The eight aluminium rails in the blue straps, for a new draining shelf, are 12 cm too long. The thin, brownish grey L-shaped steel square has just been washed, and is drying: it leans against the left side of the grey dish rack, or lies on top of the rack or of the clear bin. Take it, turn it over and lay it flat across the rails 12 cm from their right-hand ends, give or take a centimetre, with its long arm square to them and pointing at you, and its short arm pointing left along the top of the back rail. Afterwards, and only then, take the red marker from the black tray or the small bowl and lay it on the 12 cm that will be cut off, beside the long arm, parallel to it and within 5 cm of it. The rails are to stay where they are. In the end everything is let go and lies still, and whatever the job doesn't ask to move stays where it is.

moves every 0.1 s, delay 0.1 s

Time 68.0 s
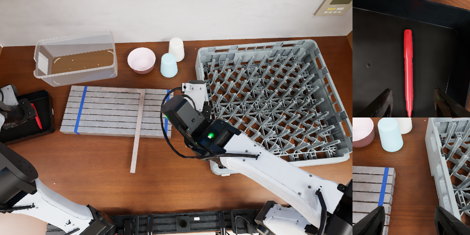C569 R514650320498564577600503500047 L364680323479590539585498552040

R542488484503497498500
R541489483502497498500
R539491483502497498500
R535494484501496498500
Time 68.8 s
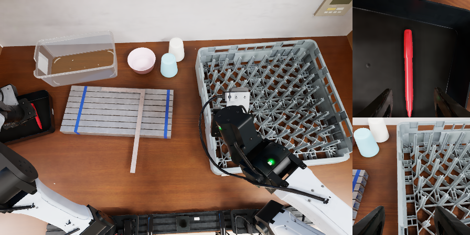C569 R538641312499558581600501501047 L364680323479590539585498552040

R513504491498497499500
R510504492498497499500
R510504492498497499500
R509505492498497499500
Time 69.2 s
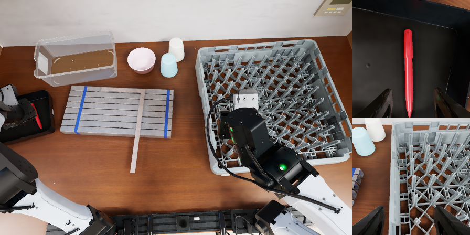C569 R542641310498558582600500502047 L364680323479590539585498552040

R509505492
R508505493
R506506494
R503506495
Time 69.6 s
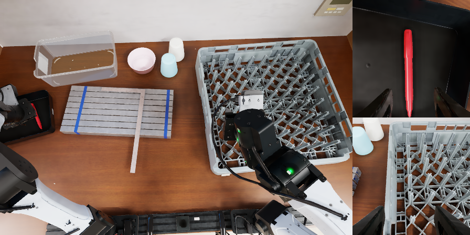C569 R545640309498558582600500502047 L364680323479590539585498552040

R502507495
R501507495
R502507496
R502507496
